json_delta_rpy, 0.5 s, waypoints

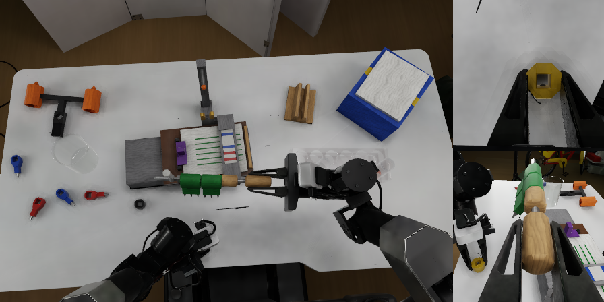R 302 -34 229, 10 100 1, 99 -10 7, 22. L 202 82 20, 22 -53 -82, -92 -38 0, 30. Camera 159 29 895, 30 -2 -95, -6 -100 0

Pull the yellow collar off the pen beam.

{"right": {"position": {"x": 0.0, "y": 0.0, "z": -0.2}, "rotation": {"roll": -1.3, "pitch": -12.9, "yaw": 0.1}, "grip": 0.00}, "left": {"position": {"x": -1.3, "y": 3.7, "z": 8.9}, "rotation": {"roll": 0.1, "pitch": 0.1, "yaw": -0.1}, "grip": 0.49}}
